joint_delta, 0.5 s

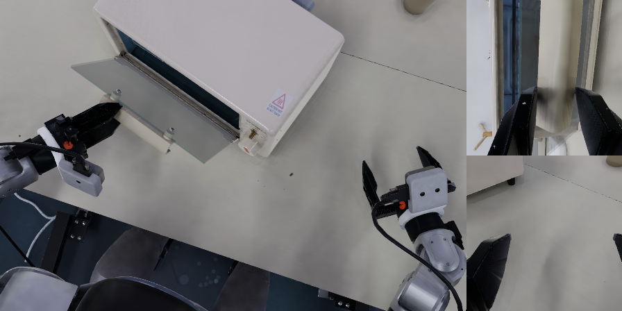R joints -16 -44 -13 1 19 26 47, 343 -227 68, 77 51 -37, 57 -82 5, 82. L joints 22 50 26 -26 24 -31 -24, 254 179 123, 79 -55 -26, -28 5 -96, 31. Camera 127 -47 822, 18 7 -98, 35 -94 0

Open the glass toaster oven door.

L529330508657841265847499
